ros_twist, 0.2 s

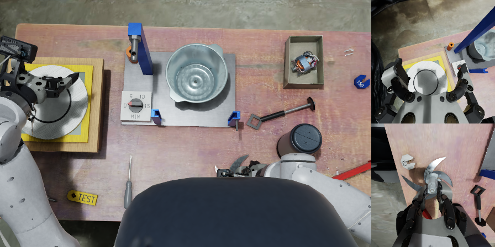R 207 -136 81, 0 34 -94, 100 0 0, 22. L 459 349 267, 78 -20 -59, -26 -97 -1, 121. Camera 188 23 1067, 17 0 -98, 3 -100 0

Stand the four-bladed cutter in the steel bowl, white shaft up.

right_twist: {linear: {x: 0.014, y: 0.007, z: 0.186}, angular: {x: 0.01, y: 0.01, z: -0.01}}
right_gripper: {position: 0.000}
left_twist: {linear: {x: 0.000, y: 0.000, z: 0.000}, angular: {x: 0.00, y: 0.00, z: 0.00}}
left_gripper: {position: 0.121}
